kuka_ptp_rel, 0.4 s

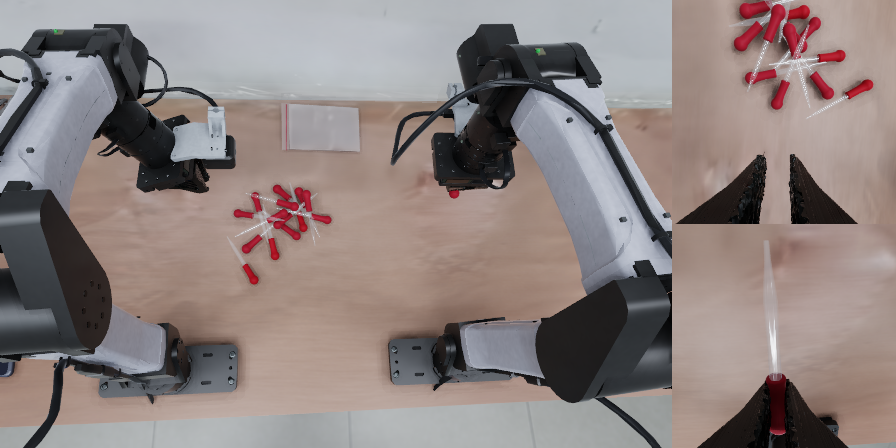R joints 5 85 75 -79 3 6, 249 -207 157, 0 -5 -100, -3 -100 5, 10. L joints 3 95 73 -76 23 91, 265 171 123, -10 -39 -92, -99 -3 13, 18. Camera -5 29 717, 32 -9 -94, -4 -100 9

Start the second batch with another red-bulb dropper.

R: PTP_REL {A1 -0.38, A2 0.10, A3 0.13, A4 -0.12, A5 -0.48, A6 -0.42}
R: GRIP(2.3)
L: PTP_REL {A1 0.00, A2 -0.16, A3 -0.24, A4 0.38, A5 0.22, A6 -0.08}
L: GRIP(17.4)
